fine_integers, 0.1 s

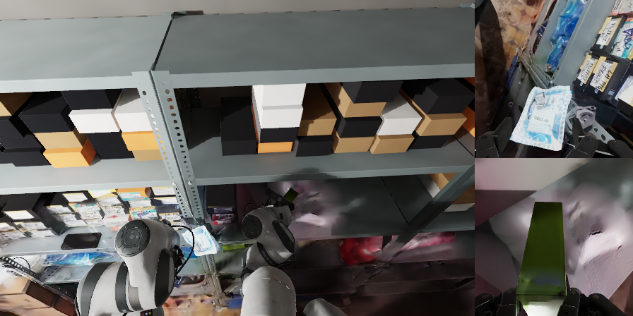R 464 -173 505, 60 -35 -71, -57 -81 -8, 43. L 236 188 655, 38 1 -92, 80 49 34, 73. Camera -104 -34 1430, 69 4 -72, 5 -100 -1
46413,-17319,50543,26294,-8815,11084,4315,23567,18772,65452,14049,24148,2938,7310

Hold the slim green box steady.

46353,-17645,51677,26918,-8922,10983,324,24066,16856,65369,14507,24305,3061,7284
